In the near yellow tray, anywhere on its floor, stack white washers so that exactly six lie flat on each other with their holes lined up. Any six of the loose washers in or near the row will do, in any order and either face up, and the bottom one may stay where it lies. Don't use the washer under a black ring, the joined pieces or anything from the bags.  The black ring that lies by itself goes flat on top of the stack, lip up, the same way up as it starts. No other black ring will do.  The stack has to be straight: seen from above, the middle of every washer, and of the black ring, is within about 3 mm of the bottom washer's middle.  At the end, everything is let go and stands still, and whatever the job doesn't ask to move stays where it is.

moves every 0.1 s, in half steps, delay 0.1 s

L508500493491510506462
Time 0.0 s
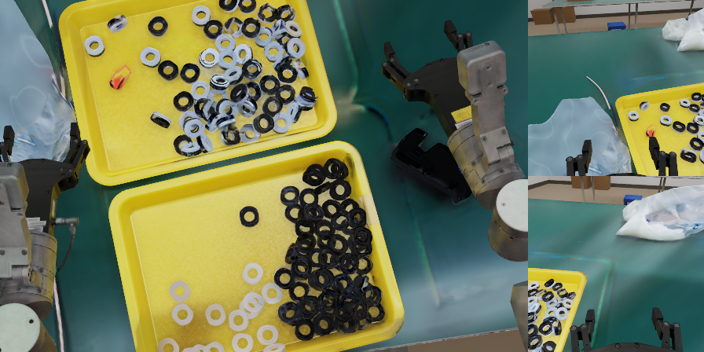C577 R548740349468528591594497534071e590731214 L435745323496529595600501504070e448735182

L514498484481520514462
L516490481478524518473
L519490479477524520492
L523492476479524520500
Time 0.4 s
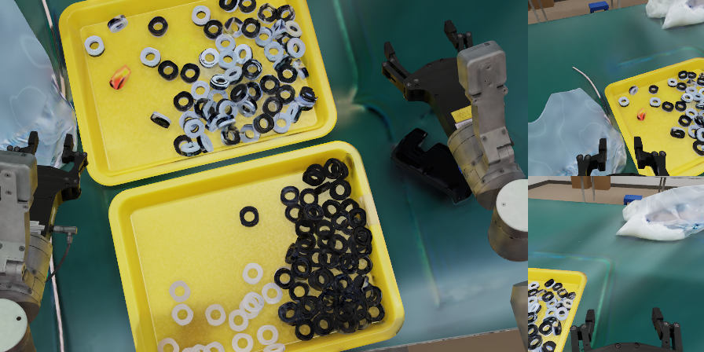C577 R548740349468528591594497534071e590731214 L438746319505543590599509490033e440733182

L526494473480524518500
L529498469478526518500
L529498469478526518500
L531498468478524518500
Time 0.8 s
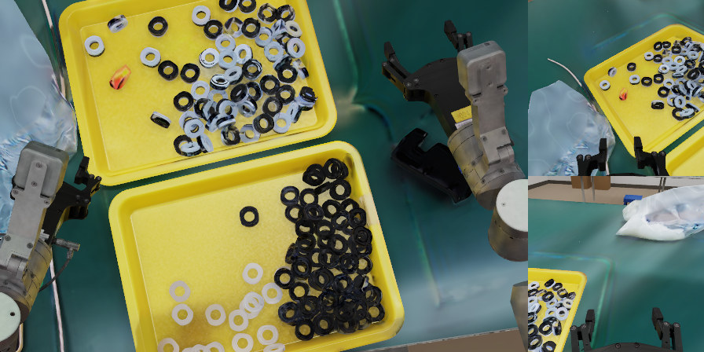C577 R548740349468528591594497534071e590731214 L444746313514558580594518471033e426729185

L534498466478524518500
L536500465478526518500
L534502464478526518500
L535502462478526518500
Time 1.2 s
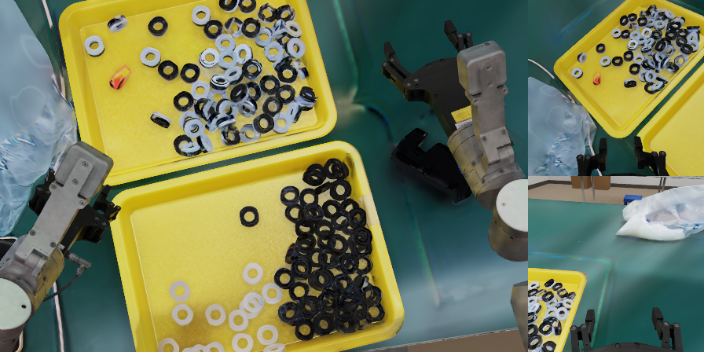C577 R548740349468528591594497534071e590731214 L451747306519573566585521452033e412721192

L535502462480526518500
L528506463479524522500e384344594
L523510458474524527500e405338609
L515510456473526529500e435348615
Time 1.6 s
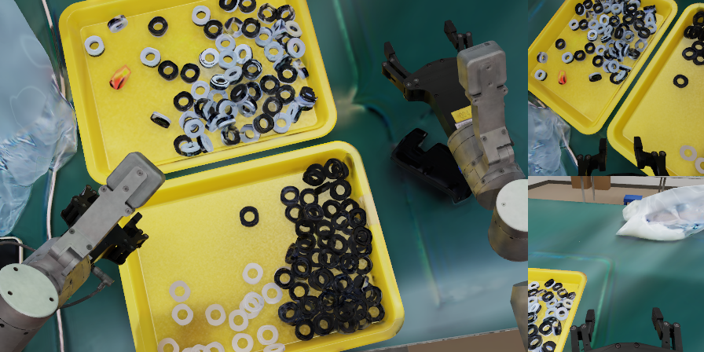C577 R548740349468528591594497534071e590731214 L461748298523583551574519435033e397705205

L511510457473526529500e461356614
L511510457471528529500e481362619
L511510457471530531500e500362625
L511510459471532533500e517364630
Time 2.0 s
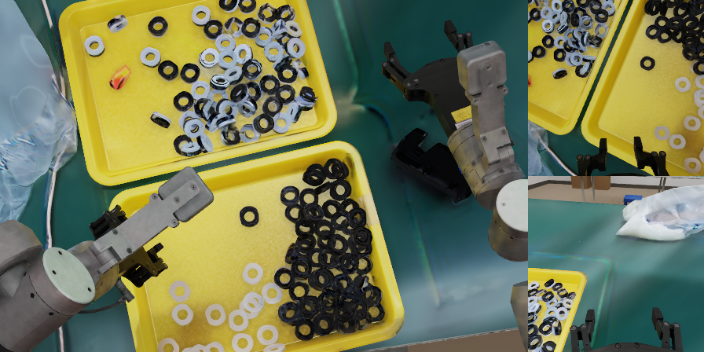C577 R548740349468528591594497534071e590731214 L467750291520592534560516422033e391685222

L507510467473530531500e531374623
L497504483482522525500e530402588
L497500497490516518500
L506504491489514512500
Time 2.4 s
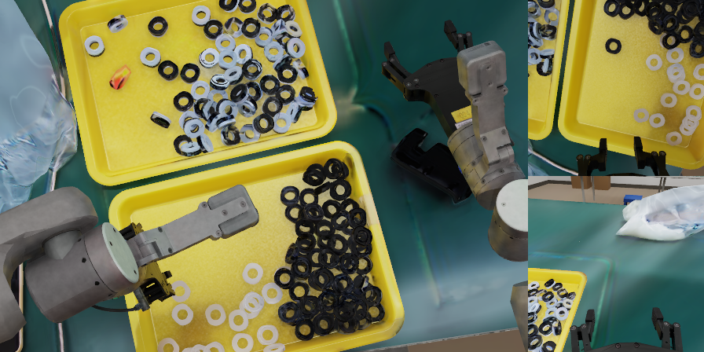C577 R548740349468528591594497534071e590731214 L469752284510598517544510411033e395667241

L511506488488514510500e533456548
L506504493490510508500e531456539
L505502497492510510500
L506504493487512512500
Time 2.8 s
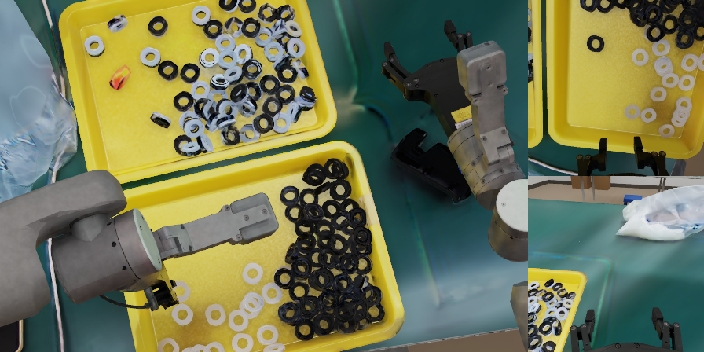C577 R548740349468528591594497534071e590731214 L471753282505600508536505407033e400659249

L508506490487514512500e544456542
L505504495490512508500e542450533
L500500502497506505500
L495500505
